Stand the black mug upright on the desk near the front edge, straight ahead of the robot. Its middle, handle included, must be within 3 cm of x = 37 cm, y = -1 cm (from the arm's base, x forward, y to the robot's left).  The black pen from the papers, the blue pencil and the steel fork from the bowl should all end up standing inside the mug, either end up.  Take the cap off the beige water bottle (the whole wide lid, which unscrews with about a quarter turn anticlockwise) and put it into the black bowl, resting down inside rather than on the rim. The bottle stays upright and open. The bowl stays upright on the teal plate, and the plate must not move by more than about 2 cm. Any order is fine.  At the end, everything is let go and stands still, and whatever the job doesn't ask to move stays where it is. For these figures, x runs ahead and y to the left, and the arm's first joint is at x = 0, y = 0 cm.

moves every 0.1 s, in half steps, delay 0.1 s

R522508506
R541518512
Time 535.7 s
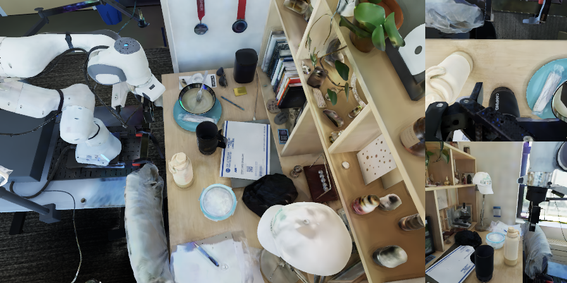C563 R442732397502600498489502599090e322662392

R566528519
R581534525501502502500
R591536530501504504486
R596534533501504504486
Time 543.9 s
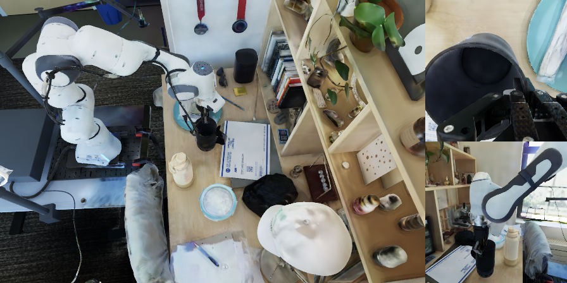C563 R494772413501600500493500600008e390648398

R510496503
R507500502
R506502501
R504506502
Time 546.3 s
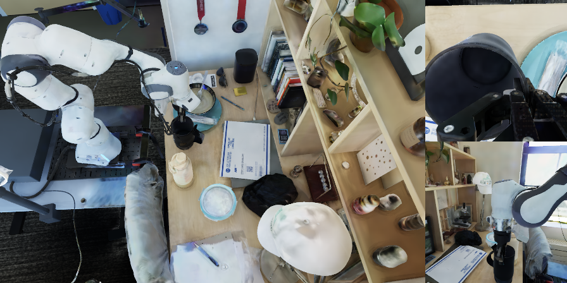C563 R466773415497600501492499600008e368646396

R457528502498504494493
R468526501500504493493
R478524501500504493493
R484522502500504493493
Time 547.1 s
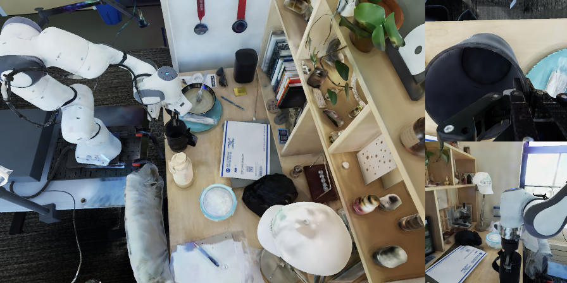C563 R459779414498600501492499600008e365646395

R497522502
R497518502
R497514502
R497510502
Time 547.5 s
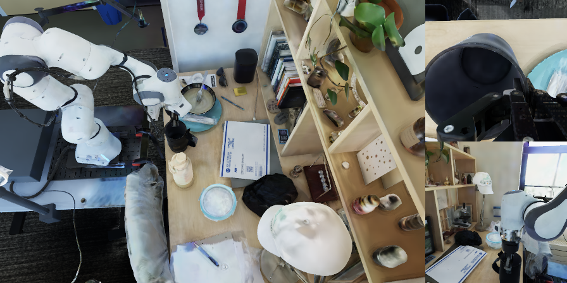C563 R459781414498600501492499600008e366646396

R497508502
R497506502
R497506502
R497506502
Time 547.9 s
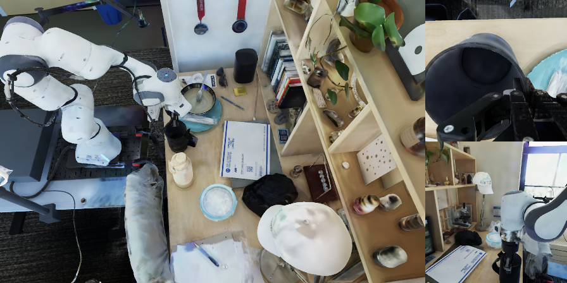C563 R459781415499600501493499600008e366646396

R496506498
R496504495
R495504494
R495504494
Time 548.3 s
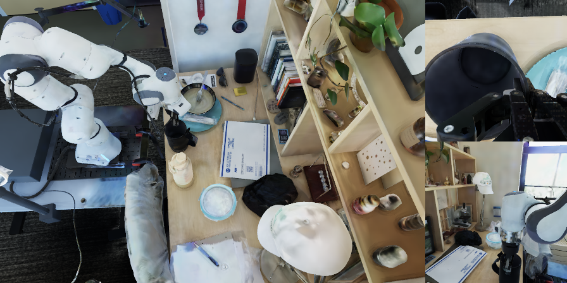C563 R459781415500600501493499600008e366646396

R497504492
R497504492
R497504492
R497504492
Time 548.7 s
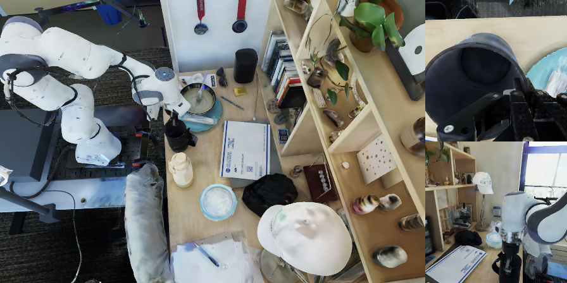C563 R459781416501600501493499600008e365646396

R497502492498500501533
R497502492498500501533
R498502494498500501532
R501498494498500501523
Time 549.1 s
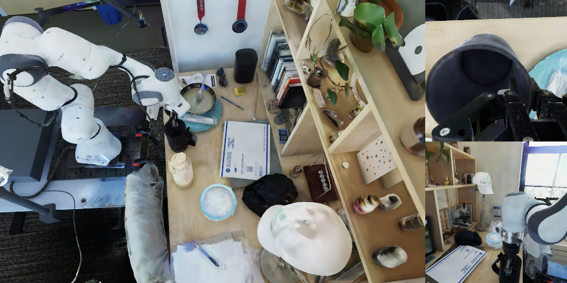C563 R458782415500600501494499600022e365646396

R503470498498500501513
R504444499500500500505
R505412496
R504388495
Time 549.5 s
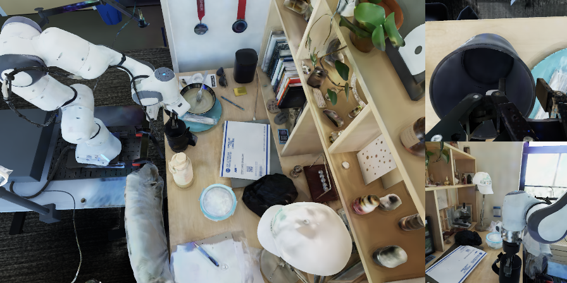C563 R459780415501600500494500600040e363646396

R511368472
R518358450
R526366424501502504500
R531376407502504506500
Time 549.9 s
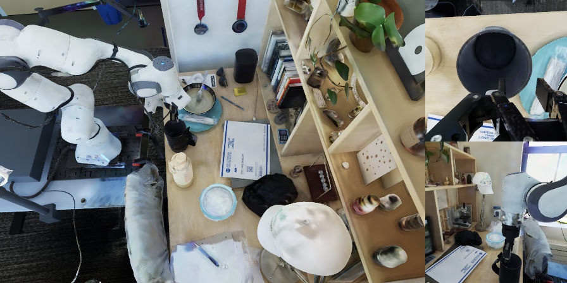C563 R462763411502600499496501600041e353647395

R531402407502506506500
R529422414505508506500
R525440419503508508500
R524450421504508509500
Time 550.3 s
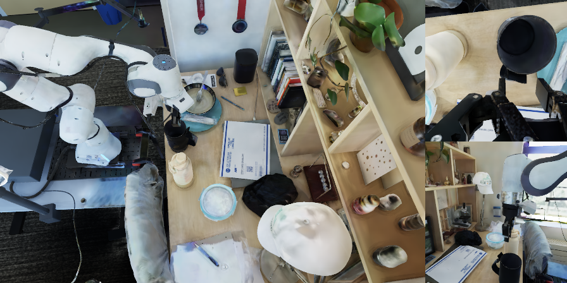C563 R467749397502600499502501600041e350648394

R526458417504508509500
R529466414504508509500
R529474411504508509500
R529480411503508510500
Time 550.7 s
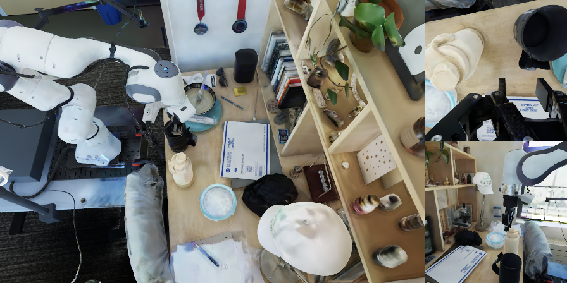C563 R470743384502600500509500600041e352648394

R528488410504508512500
R530492409505508511500
R528500407505508511500
R529504404504508509500
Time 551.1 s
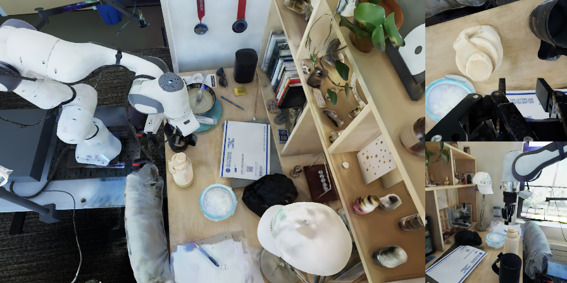C563 R473741371500600500517500599041e358647393

R527510405504508509500
R528514407504510509500
R530520409504510509500
R531524407503508508500
